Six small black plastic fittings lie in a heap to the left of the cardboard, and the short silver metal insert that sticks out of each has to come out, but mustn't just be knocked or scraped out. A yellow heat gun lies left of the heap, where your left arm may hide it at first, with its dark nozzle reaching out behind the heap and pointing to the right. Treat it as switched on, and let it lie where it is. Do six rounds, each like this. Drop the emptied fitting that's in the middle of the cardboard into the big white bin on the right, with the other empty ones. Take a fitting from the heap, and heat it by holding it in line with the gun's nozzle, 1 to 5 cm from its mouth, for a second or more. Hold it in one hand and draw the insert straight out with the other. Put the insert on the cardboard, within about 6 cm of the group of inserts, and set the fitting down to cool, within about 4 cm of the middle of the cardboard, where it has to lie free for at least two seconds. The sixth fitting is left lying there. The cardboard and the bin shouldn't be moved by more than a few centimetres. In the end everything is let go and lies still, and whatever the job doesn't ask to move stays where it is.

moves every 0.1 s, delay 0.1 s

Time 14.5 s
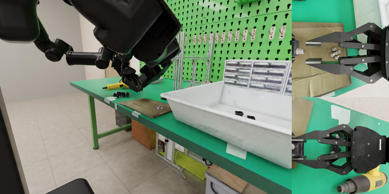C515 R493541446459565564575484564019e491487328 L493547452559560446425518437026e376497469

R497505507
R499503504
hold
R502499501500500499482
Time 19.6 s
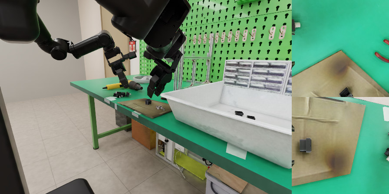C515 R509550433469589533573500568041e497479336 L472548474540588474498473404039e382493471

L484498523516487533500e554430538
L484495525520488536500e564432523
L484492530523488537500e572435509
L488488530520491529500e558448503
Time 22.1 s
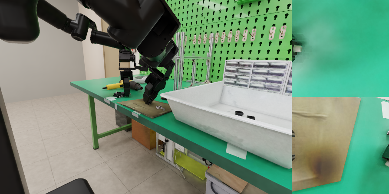C515 R502559439468589533572500569025e494484343 L471562481500600500518500402024e410467476

R501501499499500500476 L499500501500500500477
R501501499500500500476 L499500500500500500477
hold
hold
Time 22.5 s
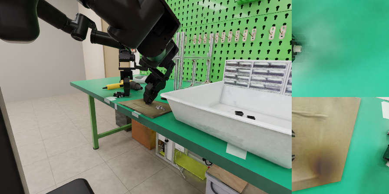C515 R502559439468589533572500570025e494484343 L471562481500600500518500402024e409467476

hold
hold
R500488499 L500487500
R500476499 L501473500
R507462498500500497490 L511468506508511494490
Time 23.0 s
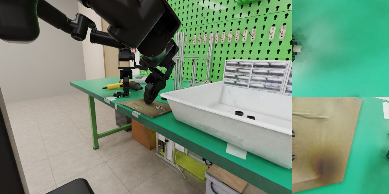C515 R502558438468589532572501569026e495483341 L470559480499600500518500402024e408466478

R516455496500501495490 L520470511515521488490
R530454487498502492490 L521481507516524487490e485485519
R540456480497503489490 L518491507515523489490e489485515
R545458477497503488490 L520497512518531492490
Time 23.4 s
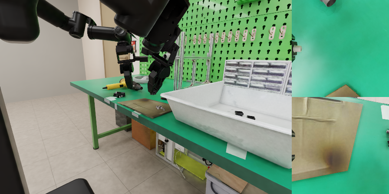C515 R510543433476593529574498567026e499477337 L477550484516597517494518402024e403462484

R544460475496503488490 L526498513520538493490
R546466473497503490490 L523500509516535498490
R547471471498502492490 L516503509513528504490
R550480468498501494490 L522507519513527506490
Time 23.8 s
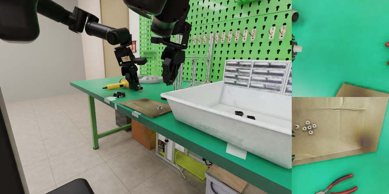C515 R528530422491597525576491564026e504468330 L486550489533591527453540422024e404456486

R552486467499501496490 L528511526513528506490
R553492465 L521513533511518504490
R553495464 L516513530508509502490
R551497465 L509508517504504500490
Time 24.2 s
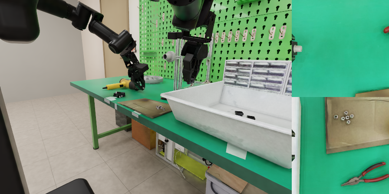C515 R549527408496597523576488564026e505463324 L496555498536589529429546447024e411452482

R549497467 L502504505e498508499
R537497476 Le497506501
R527496484
R512496496
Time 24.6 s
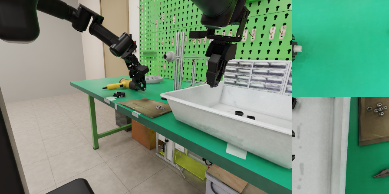C515 R566528395496597522577489563026e506460323 L497556501536588530427547450024e411455481

R505495501
R500495505
R499496505
R499496505
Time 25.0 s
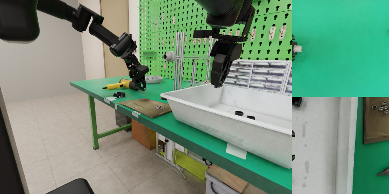C515 R568527394496597523577488563026e506460324 L497556501536588530428547450024e411455481

R499496505
R499497504
R500498502
hold
hold
